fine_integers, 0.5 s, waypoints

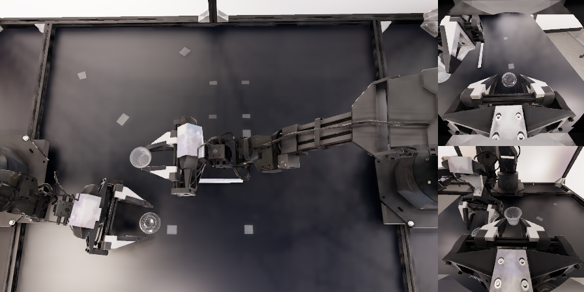R 35 130 83, -1 96 -27, 100 1 0, 32. L -89 141 26, -12 -86 -49, -99 13 1, 60. Camera -135 -33 787, 27 2 -96, 0 -100 -2
3504,13035,8265,-13950,-14139,-10665,3205,-8889,14111,2595,14552,-16585,8401,5968

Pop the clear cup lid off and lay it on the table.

3383,15950,7602,-13974,-14379,-10462,2670,-11419,16202,9431,12955,-17385,7653,5996
